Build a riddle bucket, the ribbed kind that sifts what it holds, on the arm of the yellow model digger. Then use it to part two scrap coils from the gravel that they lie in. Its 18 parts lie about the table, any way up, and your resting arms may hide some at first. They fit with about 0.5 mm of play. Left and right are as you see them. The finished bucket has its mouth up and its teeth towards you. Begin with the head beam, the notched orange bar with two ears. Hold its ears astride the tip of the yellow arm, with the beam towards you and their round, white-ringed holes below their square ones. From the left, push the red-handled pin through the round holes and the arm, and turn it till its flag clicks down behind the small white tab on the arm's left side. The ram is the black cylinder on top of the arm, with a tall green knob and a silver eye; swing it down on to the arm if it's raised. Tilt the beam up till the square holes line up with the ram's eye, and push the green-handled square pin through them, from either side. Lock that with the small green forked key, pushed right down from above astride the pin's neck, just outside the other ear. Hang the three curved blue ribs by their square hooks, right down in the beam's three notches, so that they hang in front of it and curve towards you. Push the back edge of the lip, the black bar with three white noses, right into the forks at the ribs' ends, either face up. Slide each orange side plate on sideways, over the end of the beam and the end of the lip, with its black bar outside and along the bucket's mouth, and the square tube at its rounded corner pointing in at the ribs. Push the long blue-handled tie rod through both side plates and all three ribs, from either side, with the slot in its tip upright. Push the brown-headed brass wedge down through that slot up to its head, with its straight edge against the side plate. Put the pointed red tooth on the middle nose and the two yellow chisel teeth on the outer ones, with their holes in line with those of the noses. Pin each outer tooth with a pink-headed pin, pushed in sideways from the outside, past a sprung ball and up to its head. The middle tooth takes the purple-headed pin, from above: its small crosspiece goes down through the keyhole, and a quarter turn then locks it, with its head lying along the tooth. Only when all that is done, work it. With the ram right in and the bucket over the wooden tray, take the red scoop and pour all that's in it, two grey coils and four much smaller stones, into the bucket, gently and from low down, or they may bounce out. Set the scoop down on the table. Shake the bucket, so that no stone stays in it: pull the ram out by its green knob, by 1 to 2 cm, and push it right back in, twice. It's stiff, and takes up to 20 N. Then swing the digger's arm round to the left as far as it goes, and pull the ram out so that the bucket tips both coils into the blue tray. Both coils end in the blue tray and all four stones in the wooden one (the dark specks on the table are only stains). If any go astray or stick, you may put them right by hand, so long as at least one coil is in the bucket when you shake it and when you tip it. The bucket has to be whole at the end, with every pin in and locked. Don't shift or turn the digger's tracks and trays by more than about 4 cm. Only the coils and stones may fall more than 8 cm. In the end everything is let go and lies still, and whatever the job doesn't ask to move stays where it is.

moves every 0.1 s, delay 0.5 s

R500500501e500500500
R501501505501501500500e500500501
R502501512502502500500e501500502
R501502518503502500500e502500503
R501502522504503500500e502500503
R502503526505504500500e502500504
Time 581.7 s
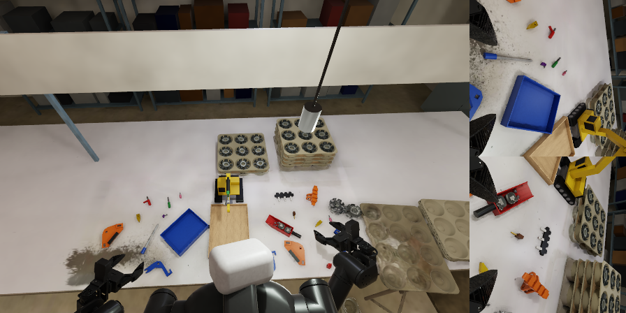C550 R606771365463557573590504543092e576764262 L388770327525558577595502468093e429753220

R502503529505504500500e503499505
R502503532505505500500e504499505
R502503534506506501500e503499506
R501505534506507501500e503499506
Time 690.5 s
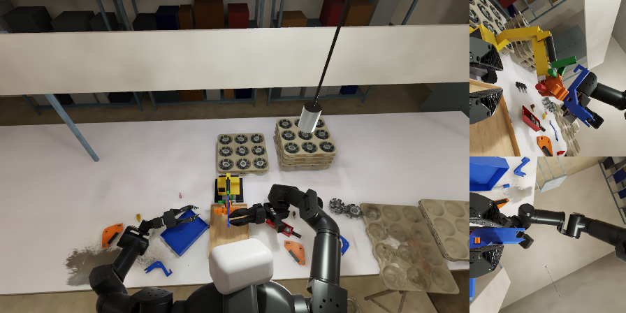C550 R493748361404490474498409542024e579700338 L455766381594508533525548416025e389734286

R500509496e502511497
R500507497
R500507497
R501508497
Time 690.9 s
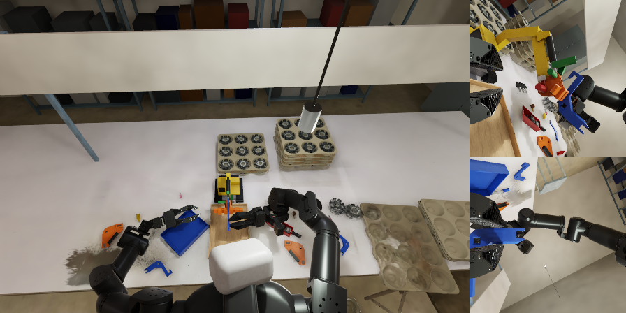C550 R493752359404490474498409542024e579703338 L455766381594508533525548416025e389734286

R501507498
R500506498
R500505499
R500506498
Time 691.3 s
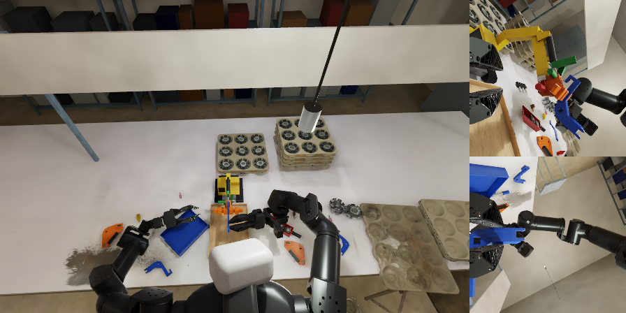C550 R493755357404490474498409542024e580705337 L455766381594508533525548416025e389734286

R500506498
R500506498
R501506499
R500505499
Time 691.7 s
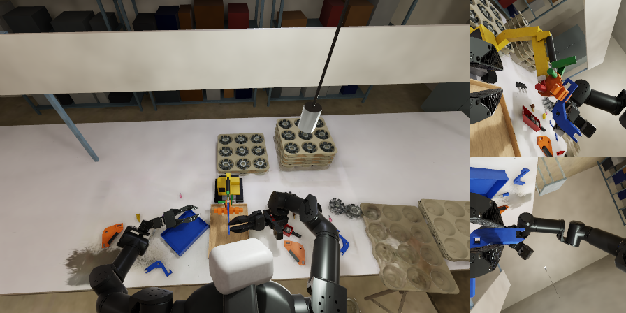C550 R493757356404490474498409542024e579707337 L455766381594508533525548416025e389734286

R500505499
R500506499e501508497
R501507498e501508497
R501506498
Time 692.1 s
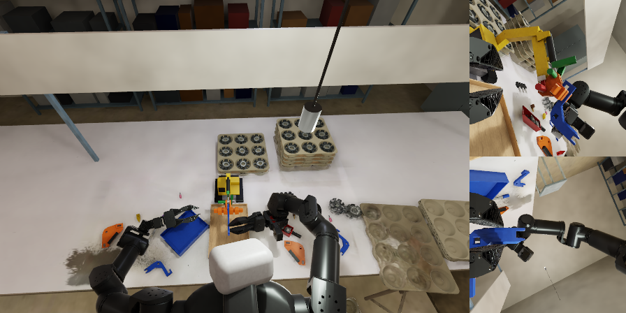C550 R493759356404490474498409542024e579708337 L455766381594508533525548416025e389734286

R500505499
R501504499
R501503500
hold
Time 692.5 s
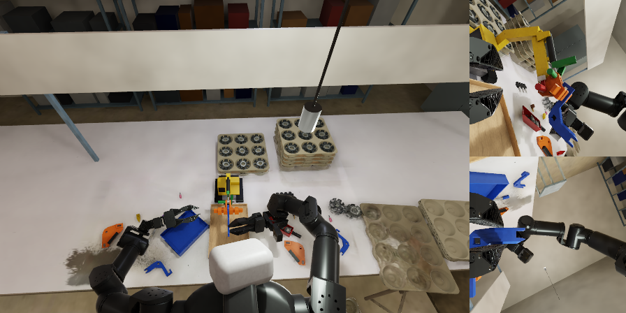C550 R493760355404490474498409542024e580709336 L455766381594508533525548416025e389734286

hold
hold
R500501500500500500521
R500501500500500500521
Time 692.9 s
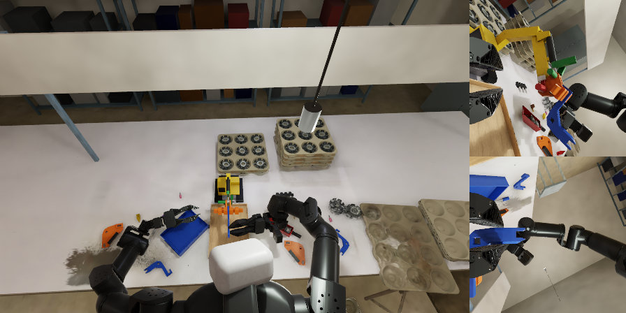C550 R493762354404490474498409542024e580710336 L455766381594508533525548416025e389734286

R500501500500500500519
R500500499500499500508
hold
hold
hold
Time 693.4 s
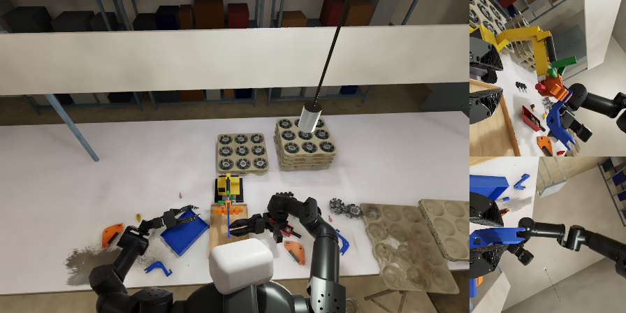C550 R494762355404490474498409542030e580711336 L455766381594508533525548416025e389734286

hold
hold
hold
hold
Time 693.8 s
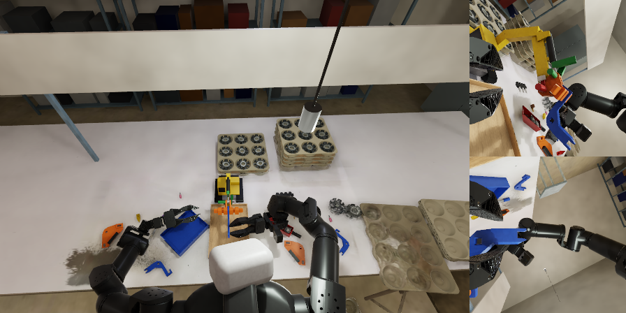C550 R494762355404490474498409542043e579711336 L455766381594508533525548416025e389734286

hold
R507500502e503501499
R522501505e506503497
R527503508e508504496
R516503506e506502498
R503500503
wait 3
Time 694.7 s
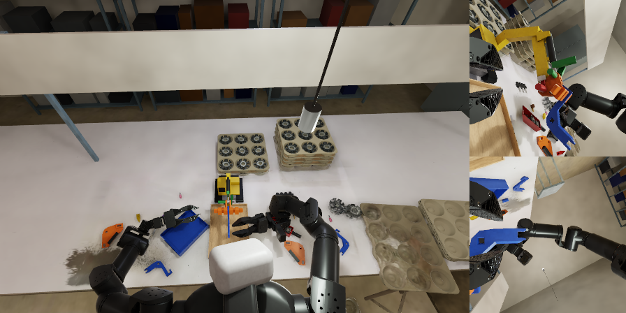C550 R499763355404490473497409542043e580712336 L455766381594508533525548416025e389734286

R501501500501501500500e505499499
R505505498503501498500e511498497
R511510496506501496500e518497494
R516513496509501495500e524495492
R519516496511501493500e529494489
R521519498513502491500e535492485
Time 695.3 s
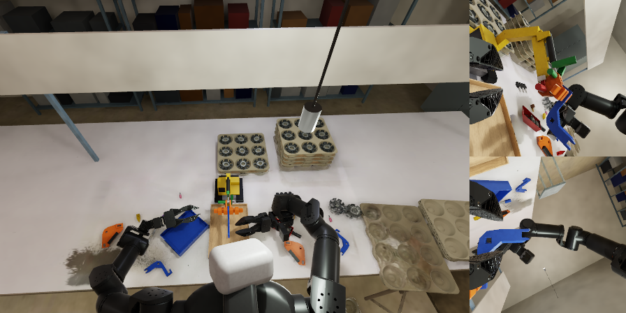C550 R501763356404490474498409542043e581712335 L455766381594508533525548416025e389734286

R523518502516504490500e539491480
R525517507518505489500e542489476
R528514514519507487500e541488472
R529511521520509486500e541487468
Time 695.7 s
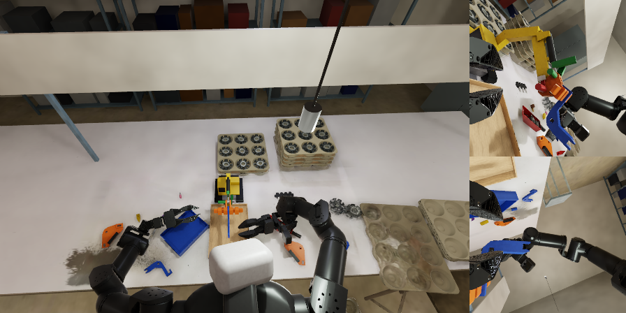C550 R506768355403499474492406533043e589710332 L455766381594508533525548416025e389734286

R532506527520511485500e539487464
R535500530520512485500e535487462
R537494533519514485500e531487462
R538489533517514486500e527487462
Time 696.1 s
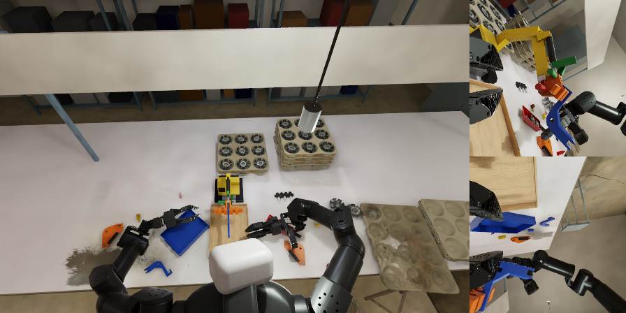C550 R516777356404521482477403511043e604707324 L455766381594508533525548416025e389734286

R538485531515514487500e522489465
R537483528513513488500e517491468
R531483522510511490500e513492473
R524485516508508493500e509494480
